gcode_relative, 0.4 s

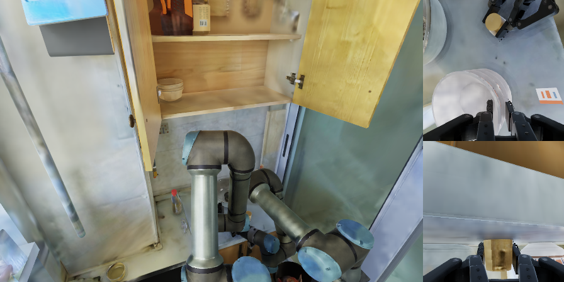R 476 35 19, 87 32 -38, -34 94 0, 37. L 489 179 98, 35 -13 -93, -87 31 -37, 19. Camera -269 436 1055, 82 -31 -49, -35 -94 0

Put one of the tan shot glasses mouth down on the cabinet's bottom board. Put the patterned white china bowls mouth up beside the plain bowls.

T1 G91 G1 X0.8 Y-0.4 Z30.5 A0.0 B0.0 C0.0 S0.0
T2 G91 G1 X-0.1 Y0.0 Z28.9 A0.0 B0.0 C0.0 S0.5
